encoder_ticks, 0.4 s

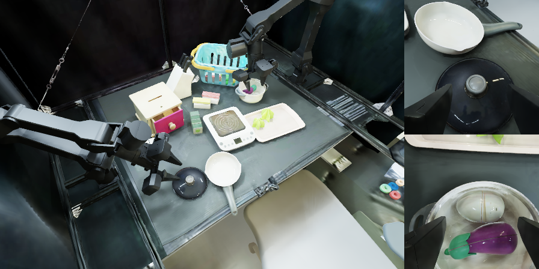R joints -18 93 63 -65 -15 -99, 29 -208 75, -28 -2 -96, 12 99 -6, 63. L joints -35 34 13 -17 0 0, -144 271 81, -47 -62 -62, -80 60 0, 48. Camera -474 402 683, 52 -35 -78, -56 -83 0
1845,3108,2760,1303,1879,916,63,1650,2436,2190,1856,2047,2045,48

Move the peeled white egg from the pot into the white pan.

1855,3134,2694,1397,1883,931,65,1650,2436,2190,1856,2047,2045,47
